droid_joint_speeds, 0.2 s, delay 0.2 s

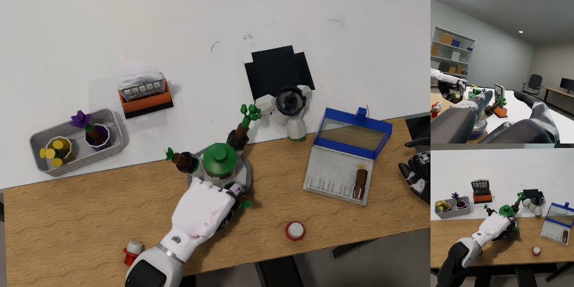R joints 2 -38 -10 -24 44 4 1, 388 -285 252, 41 86 30, 84 -49 23, 29, tips 1 94 168, 0 142 179, -12 94 122, -29 102 125, -46 105 121. L joints -19 10 -22 -29 56 3 -35, 383 -11 138, 28 -59 -76, 61 -50 61, 20, tips -2 108 157, -3 155 161, 11 110 106, 31 106 108, 49 108 108. Camera 181 63 1005, 34 -5 -94, -15 -99 0

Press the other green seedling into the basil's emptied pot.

[0.00, 0.00, 0.00, 0.00, 0.00, 0.00, 0.00, 0.63, 0.000, 0.000, 0.000, 0.000, 0.000, 0.000, 0.000, 0.000, 0.000, 0.000, 0.000, 0.000, 0.000, 0.000, 0.000, 0.02, 0.01, 0.00, 0.11, -0.01, -0.08, 0.11, 1.00, 0.000, 0.000, 0.000, 0.000, 0.000, 0.000, 0.000, 0.000, 0.000, 0.000, 0.000, 0.000, 0.000, 0.000, 0.000]
